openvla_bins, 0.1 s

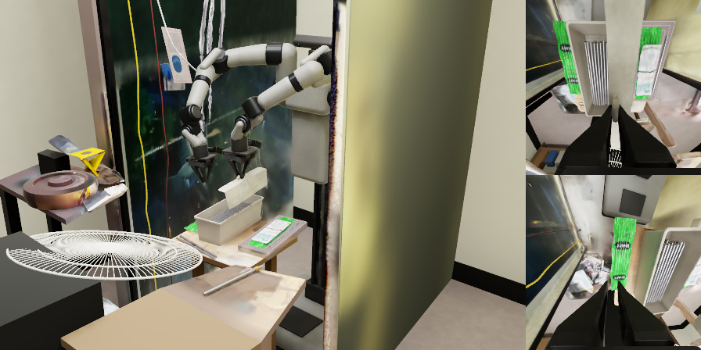R -216 17 2029, 13 95 27, 84 4 -54, 14. L -76 1 1862, 3 95 32, 85 15 -50, 9. Camera 853, 0 -94 -34

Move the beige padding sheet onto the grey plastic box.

128 128 128 128 128 128 40 125 128 130 128 128 129 0
